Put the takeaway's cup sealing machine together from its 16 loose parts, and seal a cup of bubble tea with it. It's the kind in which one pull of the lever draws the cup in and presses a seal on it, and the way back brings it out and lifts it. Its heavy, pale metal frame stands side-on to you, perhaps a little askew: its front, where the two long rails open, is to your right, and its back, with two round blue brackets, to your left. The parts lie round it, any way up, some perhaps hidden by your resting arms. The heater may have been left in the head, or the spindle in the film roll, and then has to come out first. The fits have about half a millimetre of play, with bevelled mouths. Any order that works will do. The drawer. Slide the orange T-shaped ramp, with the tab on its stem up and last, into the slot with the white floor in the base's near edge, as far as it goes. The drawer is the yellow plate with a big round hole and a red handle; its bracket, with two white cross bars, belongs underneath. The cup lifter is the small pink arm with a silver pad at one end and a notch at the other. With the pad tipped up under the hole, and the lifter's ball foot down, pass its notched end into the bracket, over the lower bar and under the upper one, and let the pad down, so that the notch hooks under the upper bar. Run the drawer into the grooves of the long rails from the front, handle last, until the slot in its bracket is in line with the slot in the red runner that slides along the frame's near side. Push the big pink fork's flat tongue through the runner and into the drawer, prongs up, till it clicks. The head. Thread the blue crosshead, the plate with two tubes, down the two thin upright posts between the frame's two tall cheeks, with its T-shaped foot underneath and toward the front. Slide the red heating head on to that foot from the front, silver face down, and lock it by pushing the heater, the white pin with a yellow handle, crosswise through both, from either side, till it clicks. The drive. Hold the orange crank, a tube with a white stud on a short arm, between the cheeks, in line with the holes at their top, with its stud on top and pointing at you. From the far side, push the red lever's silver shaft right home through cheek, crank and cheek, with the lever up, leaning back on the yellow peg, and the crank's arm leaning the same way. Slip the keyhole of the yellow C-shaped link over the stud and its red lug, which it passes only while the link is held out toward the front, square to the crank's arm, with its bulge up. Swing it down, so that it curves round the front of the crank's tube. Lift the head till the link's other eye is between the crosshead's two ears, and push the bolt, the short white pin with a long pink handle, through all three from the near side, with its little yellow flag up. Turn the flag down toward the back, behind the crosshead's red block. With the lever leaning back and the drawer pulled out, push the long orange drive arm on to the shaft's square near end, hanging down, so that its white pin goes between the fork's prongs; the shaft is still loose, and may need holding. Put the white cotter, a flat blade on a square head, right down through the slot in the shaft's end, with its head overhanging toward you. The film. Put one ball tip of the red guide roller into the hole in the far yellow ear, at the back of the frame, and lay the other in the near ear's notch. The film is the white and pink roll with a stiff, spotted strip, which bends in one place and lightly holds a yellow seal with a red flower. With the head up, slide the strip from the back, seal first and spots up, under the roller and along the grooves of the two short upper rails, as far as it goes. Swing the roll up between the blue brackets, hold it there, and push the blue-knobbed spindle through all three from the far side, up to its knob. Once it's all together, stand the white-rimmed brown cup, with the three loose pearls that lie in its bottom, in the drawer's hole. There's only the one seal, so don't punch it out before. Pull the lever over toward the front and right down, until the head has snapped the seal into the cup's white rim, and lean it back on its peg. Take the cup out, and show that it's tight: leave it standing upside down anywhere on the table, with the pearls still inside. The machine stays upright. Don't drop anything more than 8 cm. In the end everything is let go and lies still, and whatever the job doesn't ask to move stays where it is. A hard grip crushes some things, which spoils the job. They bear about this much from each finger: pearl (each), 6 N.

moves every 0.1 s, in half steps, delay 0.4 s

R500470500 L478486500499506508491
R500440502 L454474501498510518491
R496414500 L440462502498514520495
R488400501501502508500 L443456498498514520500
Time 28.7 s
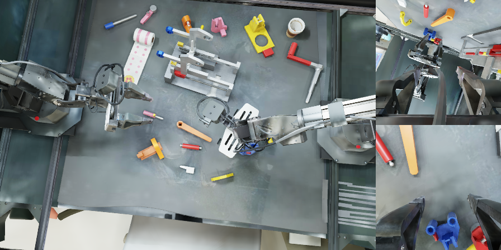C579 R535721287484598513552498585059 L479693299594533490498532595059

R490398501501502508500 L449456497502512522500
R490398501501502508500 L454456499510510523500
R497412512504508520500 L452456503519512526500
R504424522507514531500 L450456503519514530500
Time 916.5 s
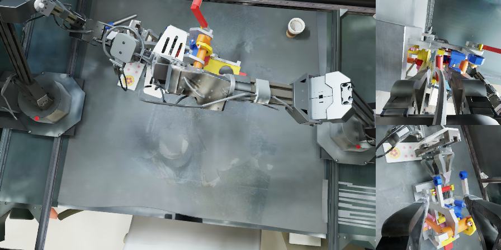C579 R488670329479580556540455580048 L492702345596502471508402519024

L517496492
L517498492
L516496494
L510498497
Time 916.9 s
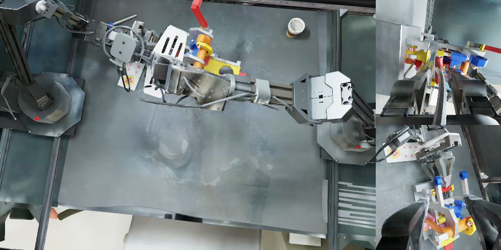C579 R488670329479580556540455580048 L494702344595502470508402519024

L506500495
L504500498
L504500498
hold
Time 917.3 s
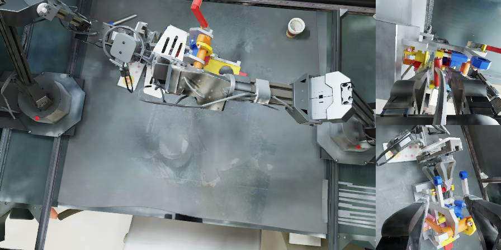C579 R488670329479580556540455580048 L496701344595502470508402519024

L502500496
L504500496
L504500498
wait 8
L500500500500500500476
L500500500500500500476
L500500500500500500489
L500500500500500498489
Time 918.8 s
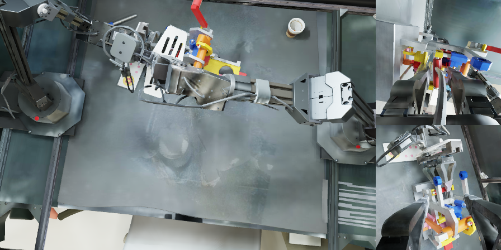C579 R488670329479580556540455580048 L497701344595502470508402519024

L500500500500500500489
hold
hold
hold
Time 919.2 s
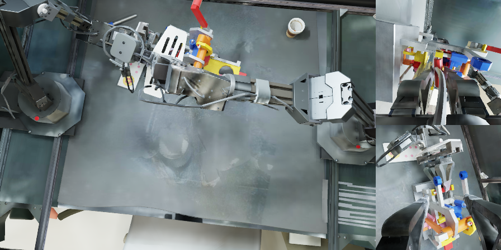C579 R488670329479580556540455580048 L497701344595502470508402519012

hold
L500500502
L503500506
L503500510
L503502514
L500500500
L500500500
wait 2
L498504504506498497507
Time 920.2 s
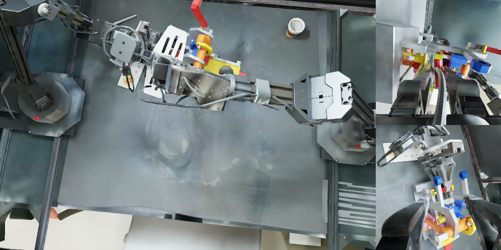C579 R488670329479580556540455580048 L497701344595502469508402519012

L497504506512498495500
L499504506516498494500
L497506506516498494500
L498506502516500494500
L498506500516500494500
L498506500516500494500
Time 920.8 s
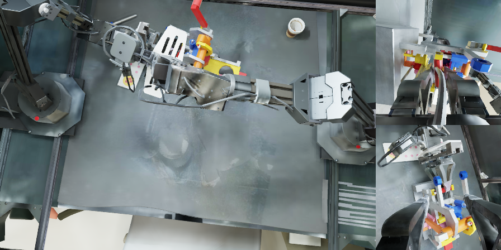C579 R488670329479580556540455580048 L497702344595502469506401513012

L498506500516500494500
L498504500510500495500
L498504502
hold
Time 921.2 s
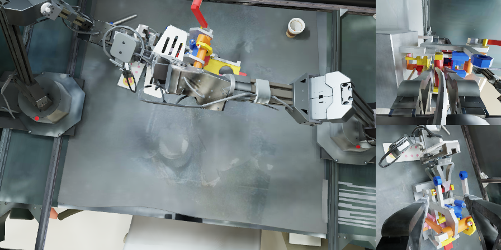C579 R488670329479580556540455580048 L497703344595502470503400503012

L498504502
L498504502
hold
hold
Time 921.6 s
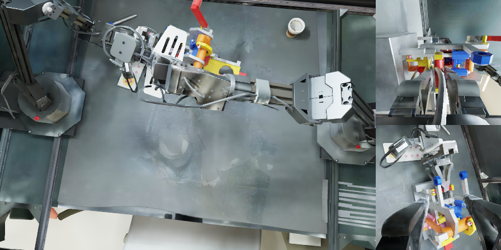C579 R488670329479580556540455580048 L497703344595501470501400499012

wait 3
L498502500500500502514
L500500500500500502513
L500500500500500500508
hold
